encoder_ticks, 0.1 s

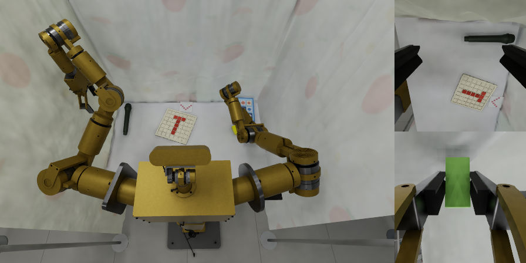R joints -46 98 103 -56 -57 126 -44, 362 -420 58, -41 -60 -69, 66 -71 24, 28. L joints -35 108 -152 -64 114 134 -40, 404 467 392, 0 3 -100, 100 2 0, 91. Camera -200 -48 1248, 46 0 -89, -1 -100 -1
1519,3164,3222,1414,1400,3477,1550,28,1653,3273,319,1318,3347,3574,1588,91

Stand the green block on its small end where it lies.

1492,3186,3103,1453,1414,3469,1434,17,1653,3273,319,1318,3347,3574,1588,91
